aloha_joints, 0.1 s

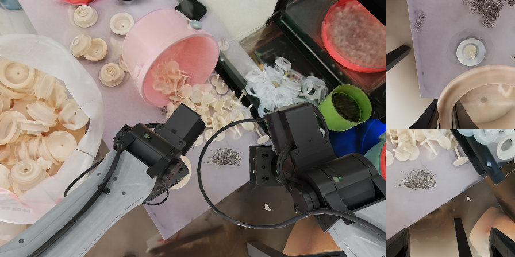R joints 14 67 48 -54 7 17, 235 -190 209, 30 -4 -95, -8 -100 2, 69. L joints -41 101 68 -60 -3 -70, 226 40 154, -1 7 -100, 47 -88 -7, 13. Camera 154 -26 775, 27 -2 -96, -10 -99 0
[-0.723, 1.767, 1.180, -1.039, -0.049, -1.214, 0.14, 0.245, 1.178, 0.836, -0.947, 0.113, 0.302, 0.71]

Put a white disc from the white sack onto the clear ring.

[-0.717, 1.789, 1.156, -0.993, -0.048, -1.207, 0.00, 0.245, 1.178, 0.836, -0.947, 0.113, 0.302, 0.72]
